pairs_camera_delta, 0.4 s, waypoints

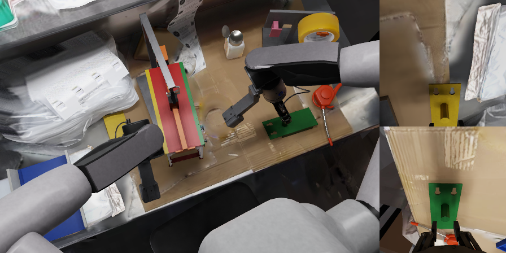R 265 -32 1054, 40 36 84, -30 -82 49, 28. L -181 36 1037, -32 1 95, -91 27 -32, 41. Camera 1077, 0 -27 -96

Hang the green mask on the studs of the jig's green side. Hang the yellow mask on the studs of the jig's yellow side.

R: grip=+1 | L: position x=+2 y=+2 z=+0 rotation rx=-0.2 ry=-0.1 rz=+0.2 grip=+1
